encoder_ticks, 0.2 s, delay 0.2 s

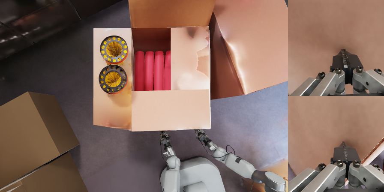R joints -46 61 -46 56 25 26 24, 484 -101 415, 85 38 -38, 50 -81 32, 0. L joints 57 -78 10 -53 -54 -31 -14, 540 164 426, 92 5 -38, 21 -89 40, 0. Camera 723 268 1794, 8 -2 -100, -24 -97 0
1530,2738,1527,2680,2335,2349,2323,0,2691,1159,2159,1445,1436,1690,1888,0

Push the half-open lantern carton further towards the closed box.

1533,2733,1533,2676,2334,2354,2330,0,2687,1154,2163,1443,1439,1685,1888,0
